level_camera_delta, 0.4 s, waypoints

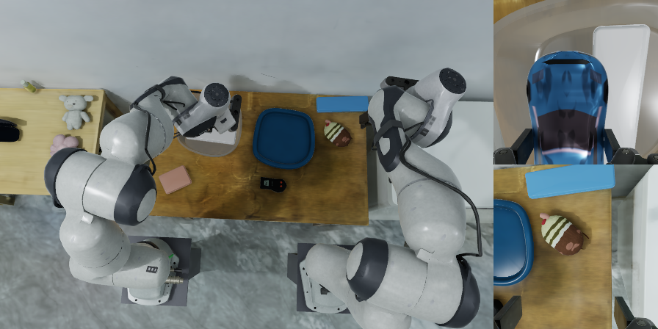R 408 1106 353, -14 99 0, 99 14 -7, 88. L -132 1276 450, -16 98 15, -13 13 -98, 70. Camera 1358, 0 98 21, 100 0 0

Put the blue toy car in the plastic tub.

R500500500500500500501 L509526513501500500460
